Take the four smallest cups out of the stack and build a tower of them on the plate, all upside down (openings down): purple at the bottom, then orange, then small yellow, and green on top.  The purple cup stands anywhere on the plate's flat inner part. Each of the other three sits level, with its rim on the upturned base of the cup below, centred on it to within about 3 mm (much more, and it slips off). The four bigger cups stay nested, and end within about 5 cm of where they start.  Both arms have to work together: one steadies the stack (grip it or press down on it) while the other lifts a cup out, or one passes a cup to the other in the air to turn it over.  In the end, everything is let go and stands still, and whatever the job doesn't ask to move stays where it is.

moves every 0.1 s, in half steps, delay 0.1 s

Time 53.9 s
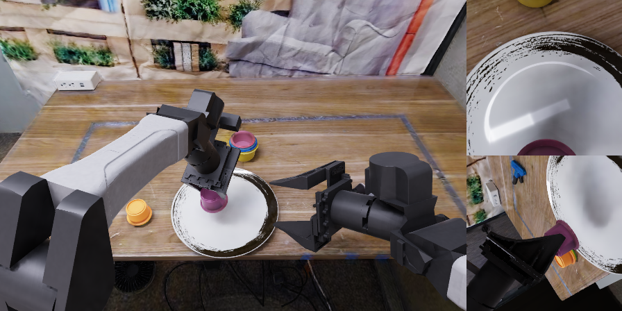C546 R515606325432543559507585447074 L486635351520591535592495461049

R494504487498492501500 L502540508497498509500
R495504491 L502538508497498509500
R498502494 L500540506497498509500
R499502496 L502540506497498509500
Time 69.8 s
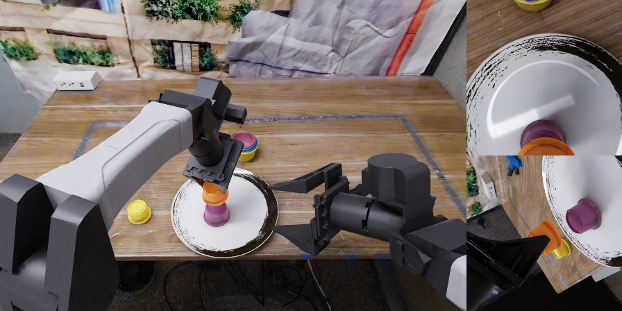C546 R514606323430543556509584447074 L487628349516592534592498461045

L498524501499500502500
L497528497
L496534495495498506500
L496536493493498506500
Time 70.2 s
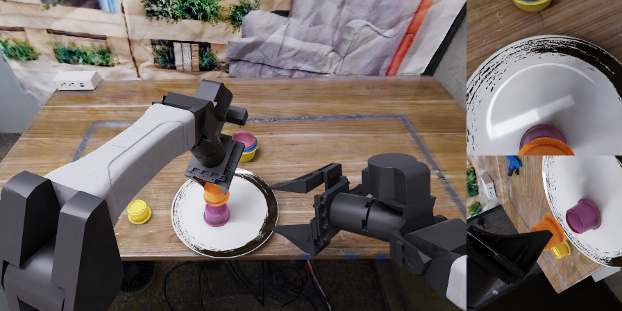C546 R514606323430543556509584447074 L488630350517592535592498461045

L495538491493498506500
L493536492495498506500
L491530492495498506500
L491524490495498506500
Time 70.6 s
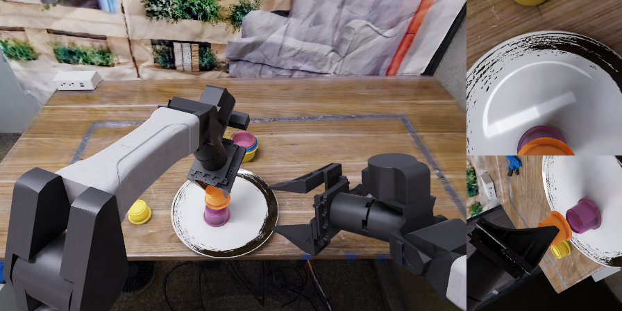C546 R514606323430543556509584447074 L488633350516593533592499461045

L493520492
L493516492
L493516492
L491516492
L491516492
L491516492
L491514492
L491516492
L493514492
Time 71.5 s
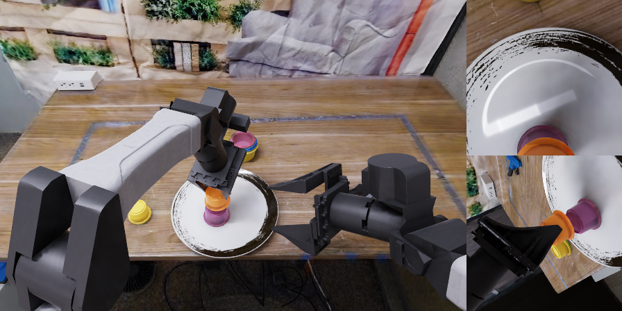C546 R514606323430543556509584447074 L488634350515593532592499461045

L493514492
L494512493
L494510495
L494510495
L494510495
L494510495
L496510495
L496508495
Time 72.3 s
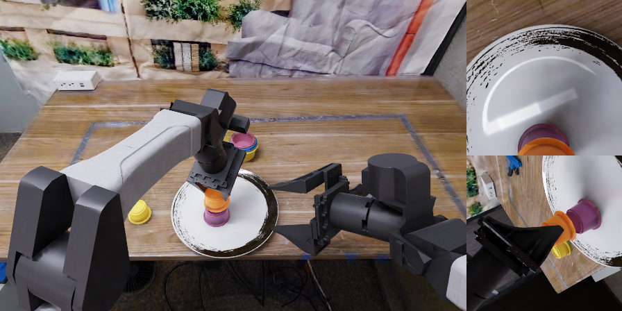C546 R514606323430543556509584447074 L488635350514594532592499461045

L497506497
L498504499
hold
hold
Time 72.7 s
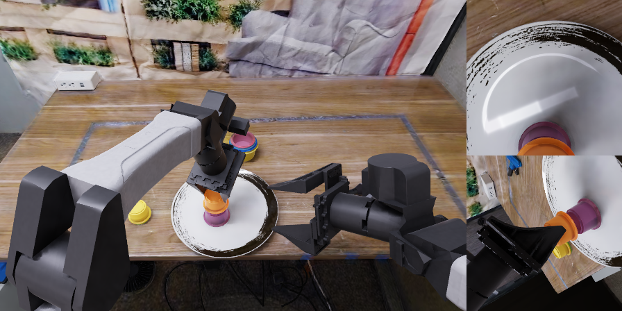C546 R514606323430543556509584447074 L487636349513594531592500461045

hold
L498508501
L498514501499500502500
L498516499
L498512499
L499508498
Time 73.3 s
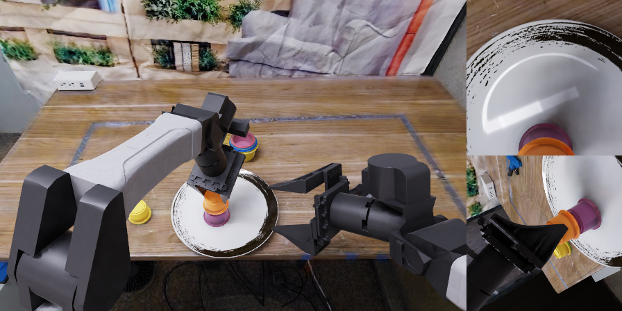C546 R514606323430543556509584447074 L487637350513594531592500461045

L500504500
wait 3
L500508500498500501500
L500514500
L502518501496500501500
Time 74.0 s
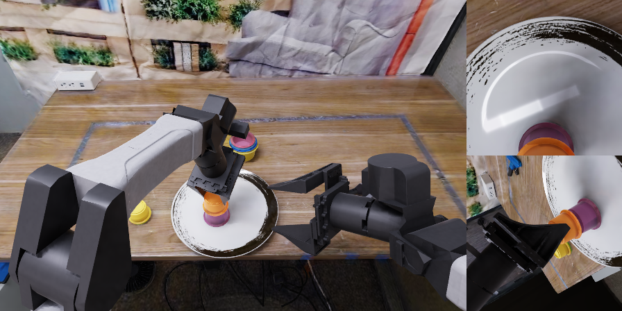C546 R514606323430543556509584447074 L487638349512594531592501461045

L502512499
L500506500
hold
hold
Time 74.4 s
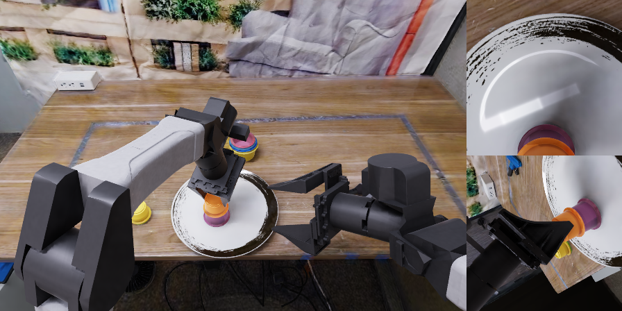C546 R514606323430543556509584447074 L487640350512595530592501461045

L500502500498500501530
L502502499498500501530
L500500500500500500519
L501494502
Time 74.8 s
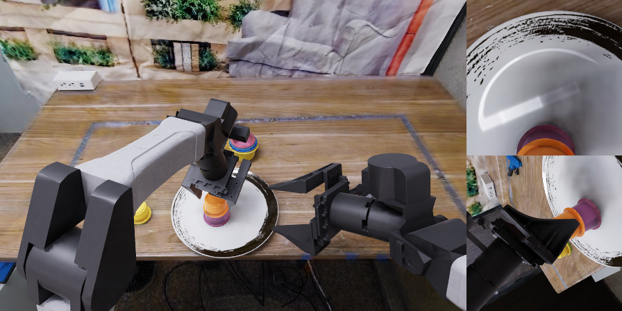C546 R514606323430543556509584447074 L487641349512595529592501461075

L500492500
L500492500
L500492500
L501492502
L500492500
L500490500
L501476502506500498500
L501462502509500495500
L501436502515500494500
L501410504522500491500
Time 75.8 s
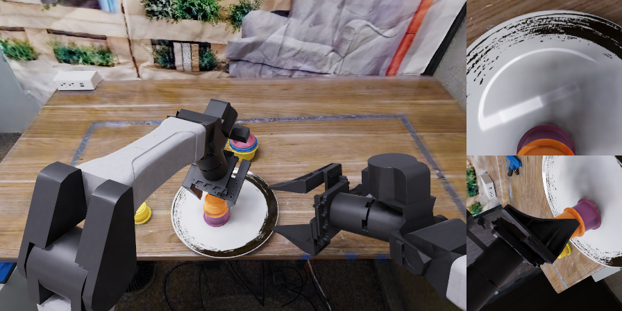C546 R514606323430543556509584447074 L487641349511595529592501461074

L486396502526494488500
L469394501526490488500
L444424500518484491500
L417454502512476492500
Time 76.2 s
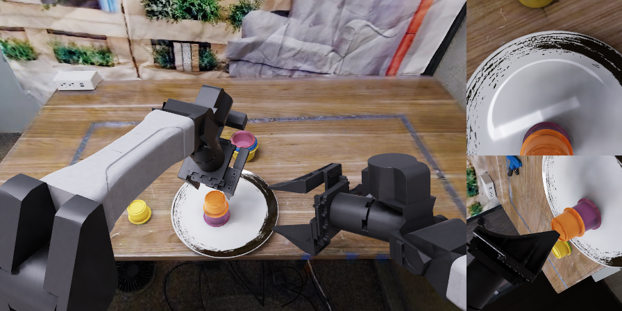C546 R514606323430543556509584447074 L486630350515591538593501462074

L421474500507478494500
L422482498503478495500
L424482497505478494500
L416482498507474494500
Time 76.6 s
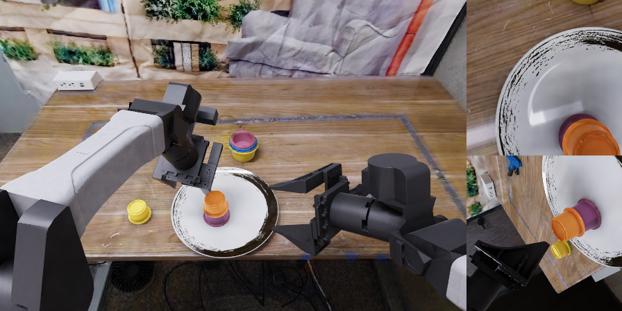C546 R514606323430543556509584447074 L473630350510591539596501473074

L437476498507480494500
L439478499507480494500
L433482499507480494500
L420488497507476494500
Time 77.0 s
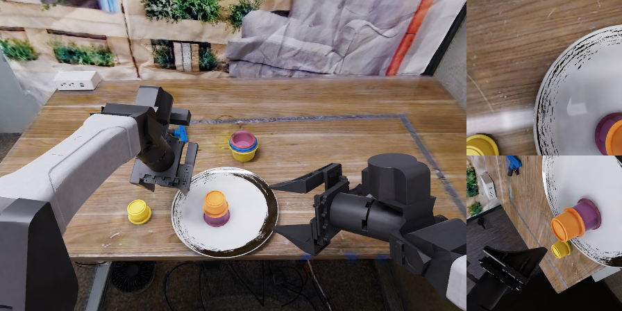C546 R514606323430543556509584447074 L461631350506592540599501484074

L437484498507480494500
L441484497507482494500
L437484500508480491500
L437486498508480491500
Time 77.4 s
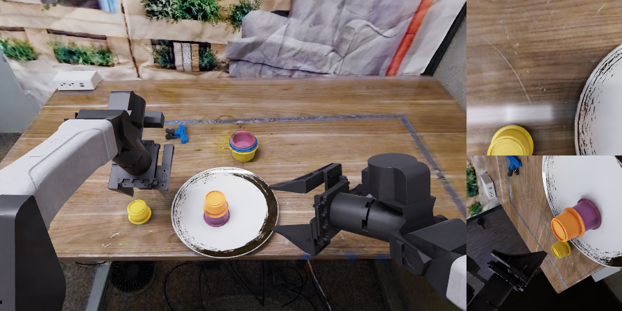C546 R514606323430543556509584447074 L449634350501592539600500496074

L437488498507482494500
L452490500507486494500
L475500501505492496500
L492510502501498498500
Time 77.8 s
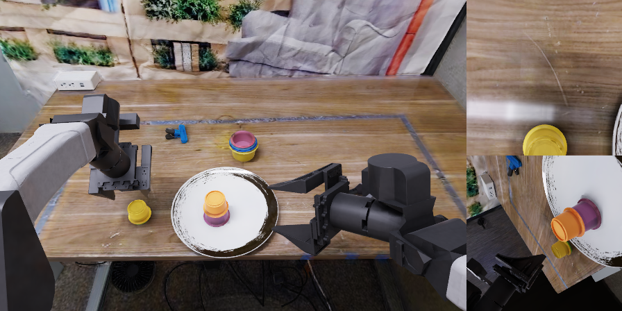C546 R514606323430543556509584447074 L438635350498592540600500506074

L502508499
L504514501
L504520501498500499500
L506526498
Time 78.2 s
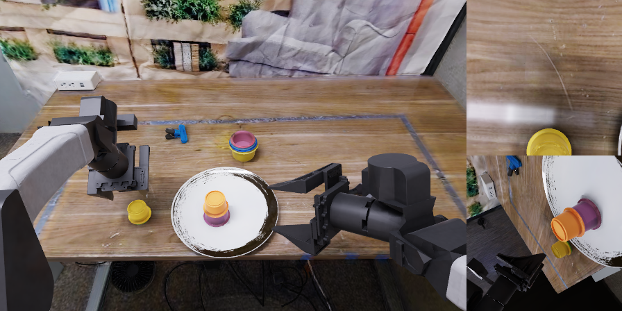C546 R514606323430543556509584447074 L438636351498591541600500507074

L506524498494500500500
L508520498
L508518500
L506516500498500501500
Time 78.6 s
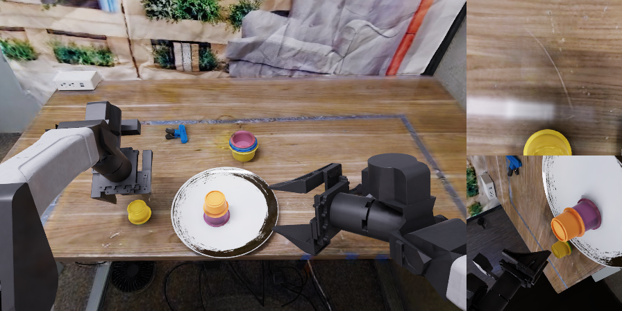C546 R514606323430543556509584447074 L438640351498592538600500506074

L504514499
L503512497
L501506498
L502504499
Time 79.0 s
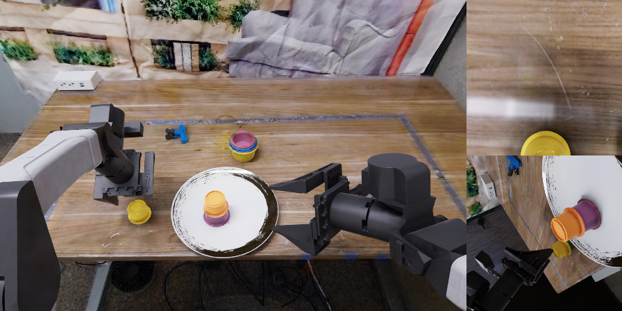C546 R514606323430543556509584447074 L439642351498593538600500505074

hold
hold
hold
hold
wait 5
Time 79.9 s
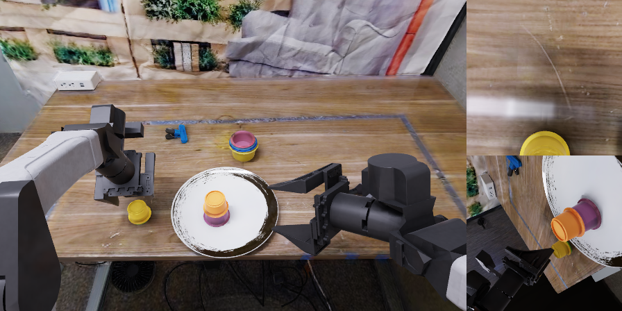C546 R514606323430543556509584447074 L439642351498593537600500506074

hold
L499510504
L498518509
L497518505
L498518499494500502495
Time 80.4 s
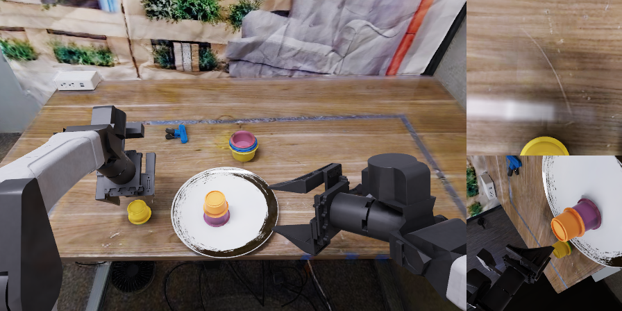C546 R514606323430543556509584447074 L439644352498592538600500506074

L499516498494500502495
L498516501
L500514500496502499494
L498512501496500499493
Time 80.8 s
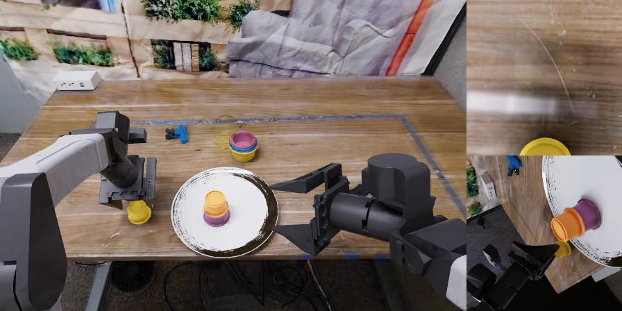C546 R514606323430543556509584447074 L439647351497594535600501506065

L498514501
L498510501496500499500
hold
hold
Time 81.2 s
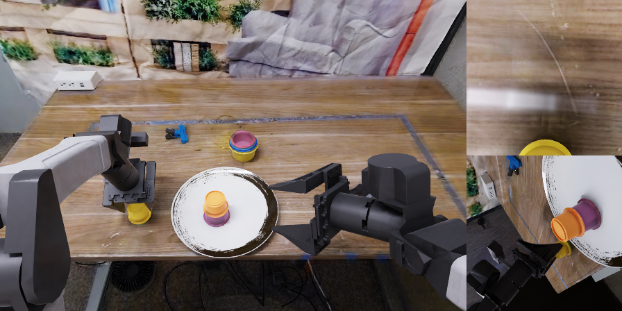C546 R514606323430543556509584447074 L439650351497595532600501506061

L499494504
L499492504
L499492504
L499492504
L499492504
L500492506
L498490507
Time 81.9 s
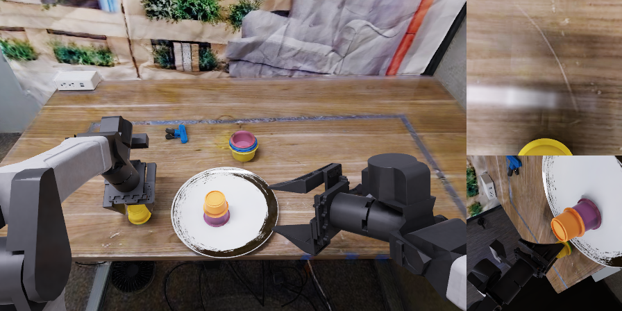C546 R514606323430543556509584447074 L439651350497595531600501506061

L498490509
L498492509
L498490509
L498492509
L498492509
L498490509
L498490509
L498492509
L498492509
L498492509
L498492509
L498492509
L498492509
L498492509
L498492509
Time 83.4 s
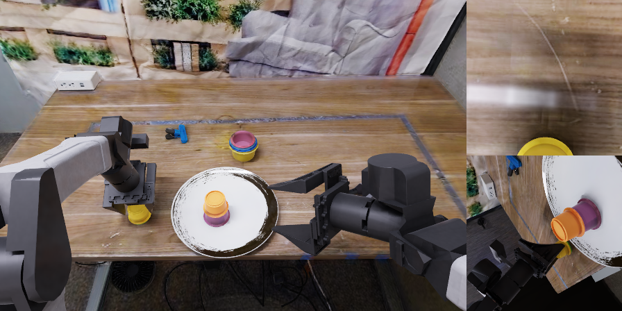C546 R514606323430543556509584447074 L439651350497595531600501506061

L500494506
L499496504
L499496504
L499496504
L499496504
L499496504
L499496504
L499496502
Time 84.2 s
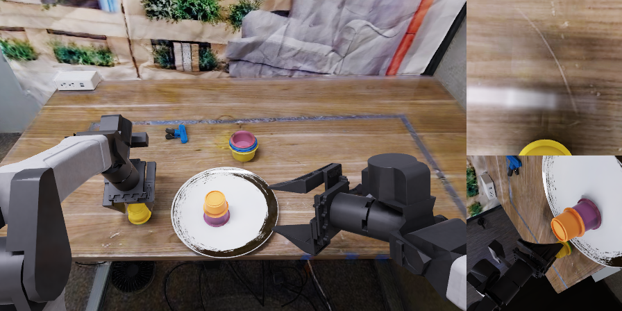C546 R514606323430543556509584447074 L439650351497595532600501506061

hold
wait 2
L500500500502502499494
L500500500500502500494
L502500499500502500488
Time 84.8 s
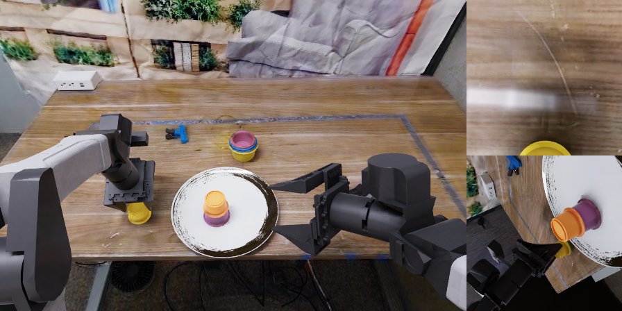C546 R514606323430543556509584447074 L439650351497595532600501506055

L500500500500502500488
L500500500500502500488
L500500500500502500488
L500500500500502500488
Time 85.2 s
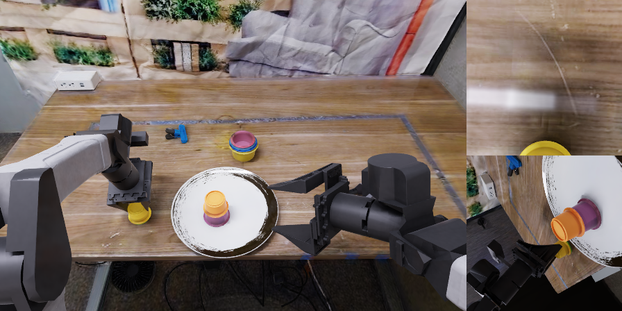C546 R514606323430543556509584447074 L439650351497595532600501506042

L500500500500502500488
L500500500500502500494
L500500500500500500494
L500500500500500500494
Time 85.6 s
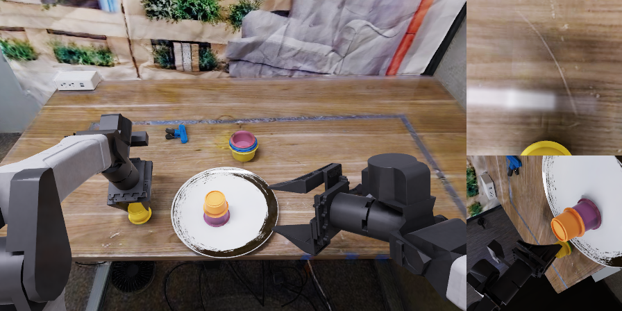C546 R514606323430543556509584447074 L439650351497595532600501506041

L500500500500500500504
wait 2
L501490502504500501500
L501478504506500500500
L500452506515500502500
L498426509521500502500
L501396510530502502500
L505380509534502502500
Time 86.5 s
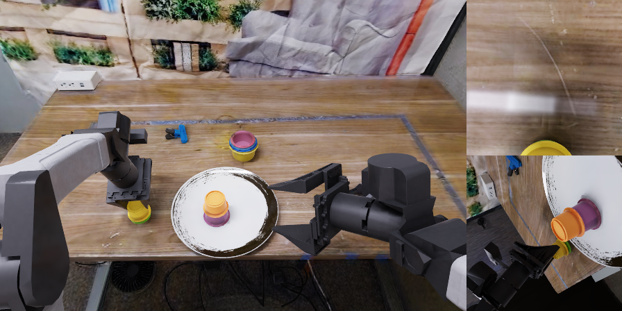C546 R514606323430543556509584447074 L439646352497593535600501506041

L526386503527510500500
L545398497519516501500
L570418496512522499500
L580426497508526498500
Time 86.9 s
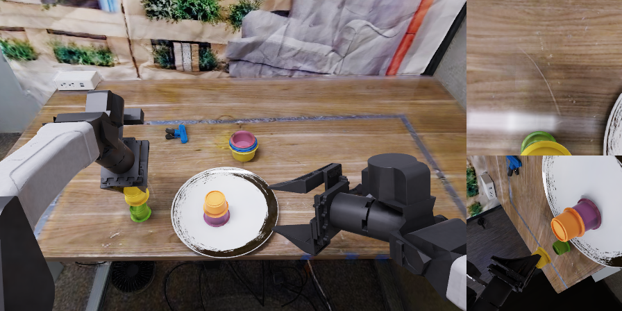C546 R514606323430543556509584447074 L443632352498589545600501502041

L582430495508528498500
L582436497508528498500
L584444494505526496500
L586448494503526495500
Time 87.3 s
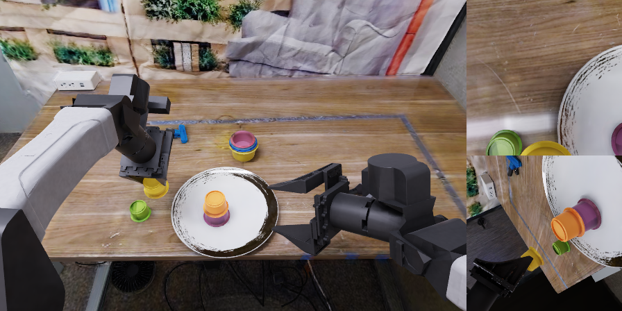C546 R514606323430543556509584447074 L456624351505590544599500487041

L562464498503518497500
L564478498501518498500
L569492492496518499500
L585492492493522498500
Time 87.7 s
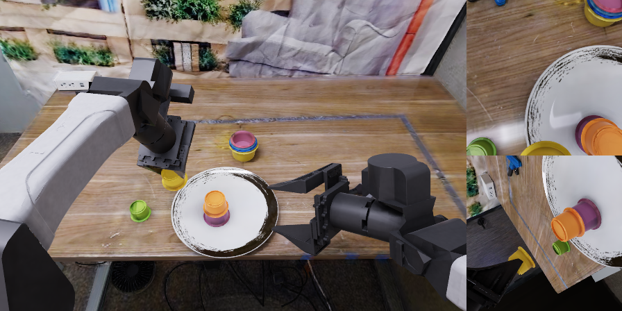C546 R514606323430543556509584447074 L467617351511589544597499477041

L563494496497516497500
L563492496499514496500
L569492492498514499500
L557494496498510499500
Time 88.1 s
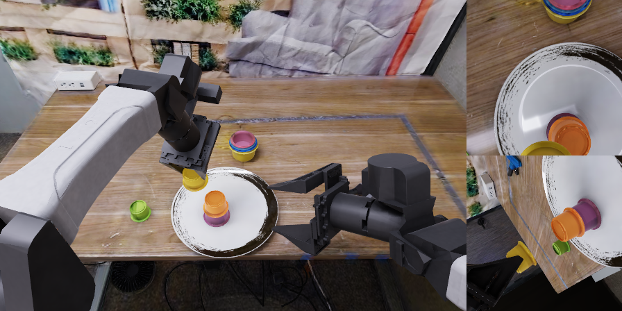C546 R514606323430543556509584447074 L478616350516590540594498467041

L546504495498508499500
L528512496496504499500
L516526499494500502500
L511536501493498504500
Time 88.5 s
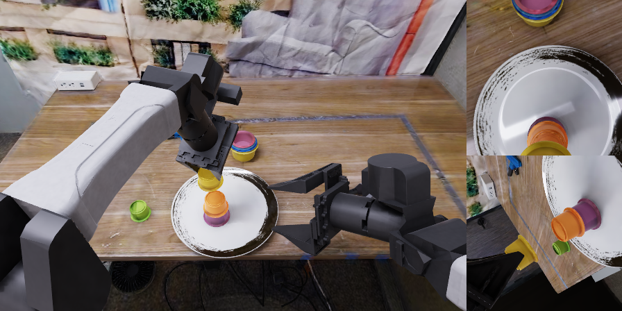C546 R514606323430543556509584447074 L485616349518591538592498461041

L511534501495498504500
L506534500495498504500
L504532501497496503500
L501534498495496506500
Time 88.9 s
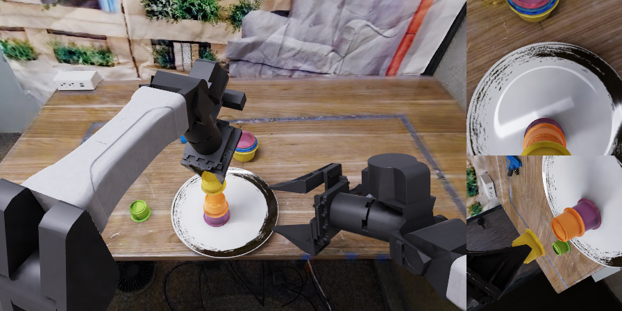C546 R514606323430543556509584447074 L487620350518591536592498460041

L501540496493496506500
L498542492492496507500
L498538492492496507500
L498538492493496506500
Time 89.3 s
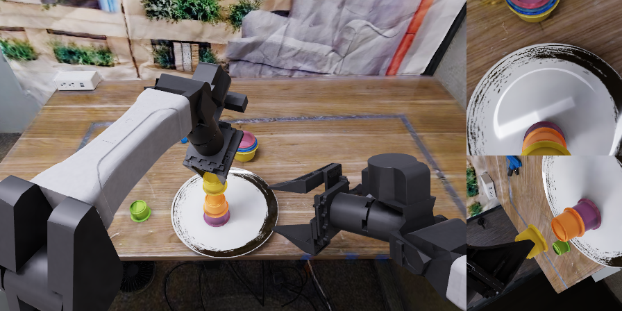C546 R514606323430543556509584447074 L487622351517592536592499460041

L498538492493496506500
L497534490493496506500
L497532490493496506500
L497528490495496506500
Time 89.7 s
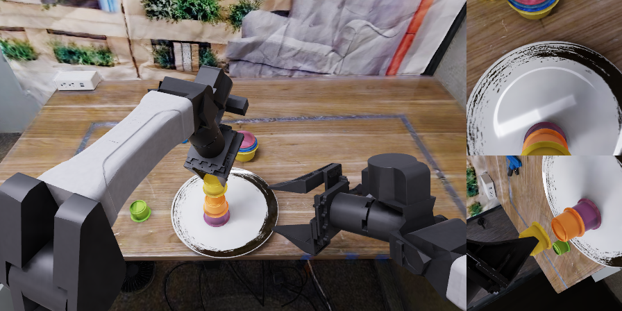C546 R514606323430543556509584447074 L487624351516592535592499460041

L497526490495496504500
L497526490495496504500
L497524490495498504500
L497524490495498504500
L497524490495498504500
L497524490495498504500
L497524490495498504500
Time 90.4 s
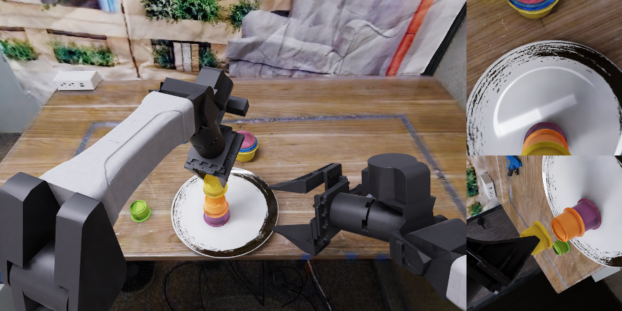C546 R514606323430543556509584447074 L487625351516593535592499460041

L497520490495498504500
L498512494
L499506498
hold
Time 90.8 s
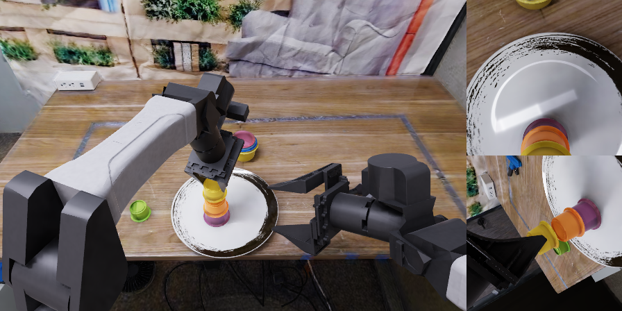C546 R514606323430543556509584447074 L487627350514593533592500461041

hold
hold
hold
hold
hold
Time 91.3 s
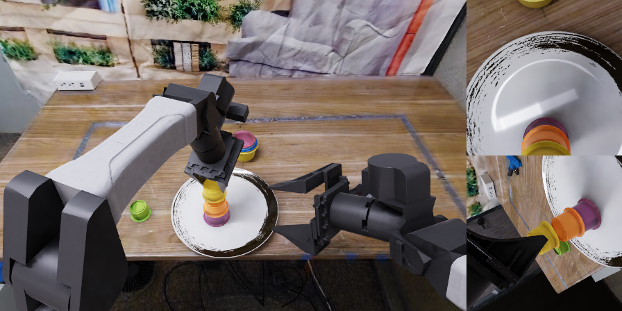C546 R514606323430543556509584447074 L487627350514594533592500461041

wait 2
L500506500
L500512500498500501500
L499516498494500502500
L499510498
L499504498
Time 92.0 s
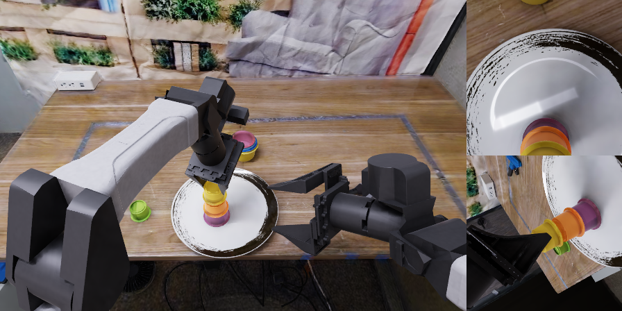C546 R514606323430543556509584447074 L487630350513594531592500461041

L499496498
L499492498
L499492498
L499492498
L499492498
L499492498
L499492498
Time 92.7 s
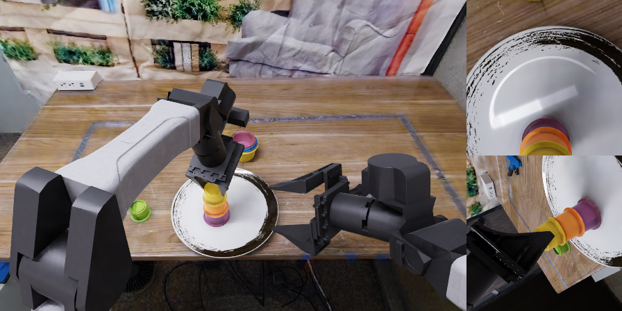C546 R514606323430543556509584447074 L487631350513594530592500461041

L501492502
L501492502
L501492502
L501492502
L501492502
L501494502
L501496502
L501496502
L501496502
L501496502
L501496502
L501496502
L501496502
L501496502
L501496502
L501496502
L501496502
L501496502
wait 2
L501502502
L501508502499500502500
L501508502
L501506502
L501506502
L501506504
L501506502
L501506502
L501504502
L501504502
L501504502
L501504502
L501504502
L501504502
hold
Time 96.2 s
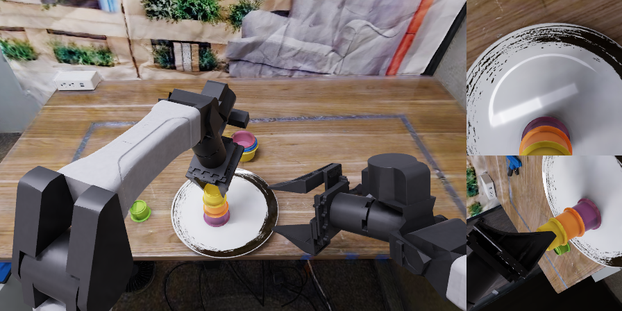C546 R514606323430543556509584447074 L487631349512595529592500461041

hold
hold
hold
L501498502502500499534
L501498502500500500534
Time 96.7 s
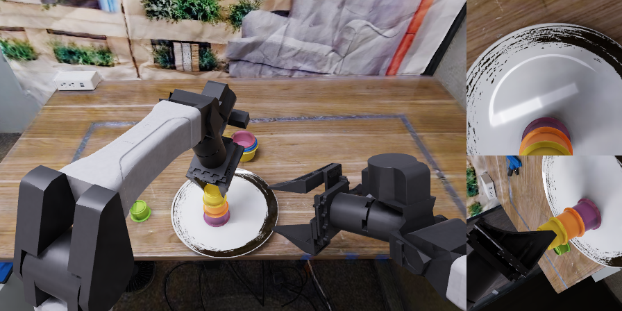C546 R514606323430543556509584447074 L487632350512595529592500461046

L502498499500500500523
L502498501
L500500500
hold
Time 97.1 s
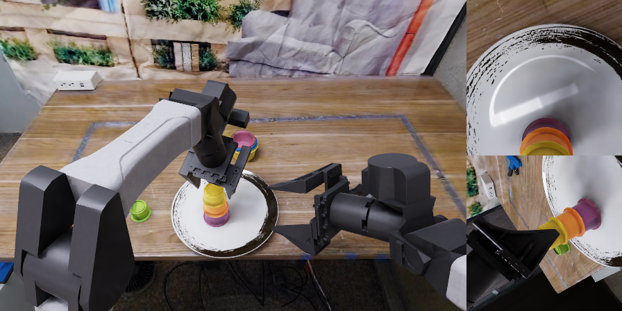C546 R514606323430543556509584447074 L487631350512595529592500461075

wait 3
L499488498504500499500
L499476498508500498500
L499452496513500494500
L498428494519500492500
L488410495524496491500
L476402495526494488500
L446424495520486490500
L424452497514480492500
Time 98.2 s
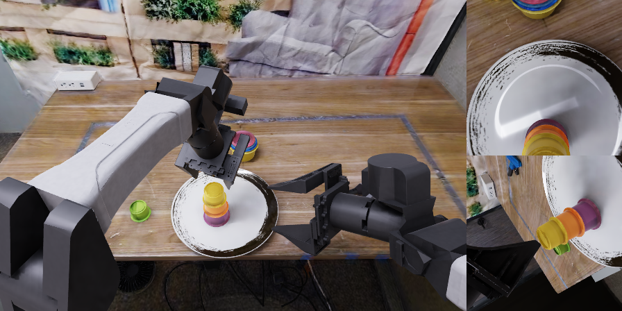C546 R514606323430543556509584447074 L486621350515591539592501462074

L432480495507482496500
L431500493501482496500
L427508494501480496500
L419510495501478496500
